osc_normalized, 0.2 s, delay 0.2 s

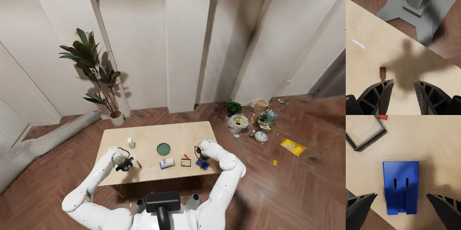R 457 -337 63, 1 0 -100, 75 -67 0, 78. L 419 292 123, 2 -17 -99, -55 82 -15, 30. Camera -78 -30 1257, 68 -5 -73, -7 -100 0

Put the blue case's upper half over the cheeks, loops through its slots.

[0.003, -0.001, -0.089, 0.003, 0.000, 0.015, -0.96, 0.000, 0.000, 0.000, 0.000, 0.000, 0.000, 0.24]
